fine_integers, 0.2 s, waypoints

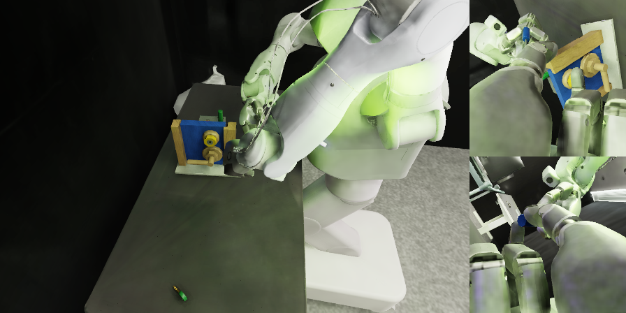R 312 65 265, -47 87 17, -34 -35 87, 9, tips -46 -82 194, -44 -98 194, -29 -73 101, -9 -76 96, 11 -84 87. L 349 186 284, -36 -60 -72, 89 1 -45, 31, tips -46 76 196, -45 116 195, -23 80 98, -2 81 92, 15 86 84. Camera 364 727 826, 4 -70 -72, -100 -5 0
31199,6493,26483,9455,-17855,-23902,923,-4569,-8245,19368,-4439,-9829,19353,-2907,-7335,10076,-887,-7646,9593,1056,-8448,8702,34897,18569,28436,18090,21394,-11230,3126,-4567,7618,19593,-4517,11575,19513,-2308,7987,9812,-226,8108,9239,1494,8578,8400

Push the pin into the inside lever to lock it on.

30457,4316,26806,8716,-17791,-24415,0,-4576,-8233,19375,-4469,-9905,19390,-2908,-7337,10075,-889,-7650,9589,1055,-8450,8701,34842,18495,28453,18100,21351,-11257,3400,-4564,7625,19591,-4513,11564,19510,-2315,7998,9799,-226,8107,9240,1494,8578,8400
